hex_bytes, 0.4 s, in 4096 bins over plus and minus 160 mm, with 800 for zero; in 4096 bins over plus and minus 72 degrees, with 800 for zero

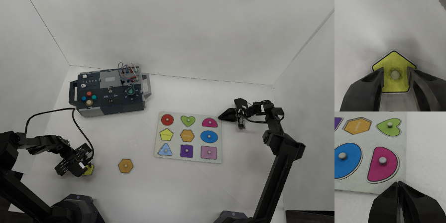R 278 918 417, -85 52 0, 1 1 100, 0. L -352 916 169, 25 93 -26, -72 0 -70, 30. Camera 934, 1 90 44, 100 -1 0

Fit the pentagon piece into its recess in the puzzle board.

800800800800800800FFF7EE7EF7FE80480080287C
